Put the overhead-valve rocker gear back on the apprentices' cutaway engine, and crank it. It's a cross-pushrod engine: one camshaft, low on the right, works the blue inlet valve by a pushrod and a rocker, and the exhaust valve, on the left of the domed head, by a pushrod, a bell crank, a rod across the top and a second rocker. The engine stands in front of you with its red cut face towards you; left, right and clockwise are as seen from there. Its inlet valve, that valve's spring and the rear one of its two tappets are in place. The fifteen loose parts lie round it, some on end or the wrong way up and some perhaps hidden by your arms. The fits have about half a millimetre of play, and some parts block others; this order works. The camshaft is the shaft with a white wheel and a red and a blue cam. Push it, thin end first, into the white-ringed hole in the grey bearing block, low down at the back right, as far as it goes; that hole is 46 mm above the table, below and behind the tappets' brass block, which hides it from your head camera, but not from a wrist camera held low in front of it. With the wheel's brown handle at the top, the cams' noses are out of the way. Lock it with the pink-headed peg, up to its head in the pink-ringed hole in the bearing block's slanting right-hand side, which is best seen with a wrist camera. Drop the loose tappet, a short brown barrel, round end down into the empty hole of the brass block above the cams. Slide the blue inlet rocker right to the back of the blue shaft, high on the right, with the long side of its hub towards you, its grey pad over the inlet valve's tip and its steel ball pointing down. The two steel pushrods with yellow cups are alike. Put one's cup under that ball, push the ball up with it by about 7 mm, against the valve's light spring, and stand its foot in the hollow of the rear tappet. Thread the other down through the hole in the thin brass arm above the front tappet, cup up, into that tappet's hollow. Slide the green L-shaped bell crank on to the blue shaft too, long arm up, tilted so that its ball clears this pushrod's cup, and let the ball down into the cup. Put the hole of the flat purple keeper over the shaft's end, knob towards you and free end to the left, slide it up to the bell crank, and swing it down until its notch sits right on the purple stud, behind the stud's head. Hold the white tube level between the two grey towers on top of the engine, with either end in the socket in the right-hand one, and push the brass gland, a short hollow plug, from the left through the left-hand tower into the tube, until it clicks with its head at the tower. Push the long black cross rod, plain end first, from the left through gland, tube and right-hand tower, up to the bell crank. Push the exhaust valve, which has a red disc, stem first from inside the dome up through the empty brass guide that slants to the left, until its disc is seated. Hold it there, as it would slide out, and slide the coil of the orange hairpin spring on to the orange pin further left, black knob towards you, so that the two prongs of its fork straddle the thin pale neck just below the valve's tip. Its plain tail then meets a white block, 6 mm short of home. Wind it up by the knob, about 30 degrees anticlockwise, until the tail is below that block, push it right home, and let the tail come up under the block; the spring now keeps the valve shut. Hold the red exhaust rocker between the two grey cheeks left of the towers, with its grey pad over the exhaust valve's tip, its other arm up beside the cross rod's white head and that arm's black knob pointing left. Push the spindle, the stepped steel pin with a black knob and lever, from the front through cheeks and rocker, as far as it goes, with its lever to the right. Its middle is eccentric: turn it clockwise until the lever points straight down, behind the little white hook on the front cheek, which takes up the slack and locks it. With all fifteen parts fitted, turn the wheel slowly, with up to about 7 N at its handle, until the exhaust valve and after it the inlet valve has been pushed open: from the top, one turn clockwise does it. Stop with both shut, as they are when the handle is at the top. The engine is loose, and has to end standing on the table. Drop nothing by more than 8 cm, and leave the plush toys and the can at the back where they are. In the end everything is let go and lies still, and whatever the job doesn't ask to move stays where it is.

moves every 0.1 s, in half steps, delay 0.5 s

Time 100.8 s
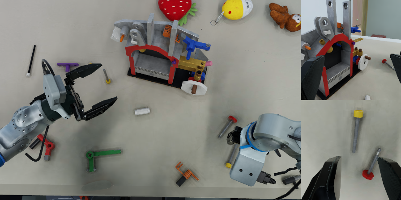C568 R554655285502600506407500537047e572602243 L479623312589490544544499410081e412616257

R508540506500514500487
R510534505500512498500
R508530504500508498500
R506526502
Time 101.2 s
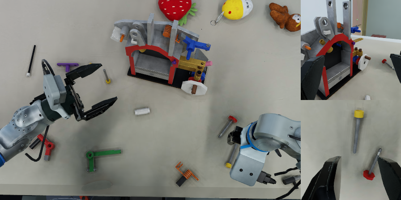C568 R554656284502600505407500537042e572602244 L479623312589490544544499410081e412616257

R506520502502504498500
R506518502
R504518500
R502520502
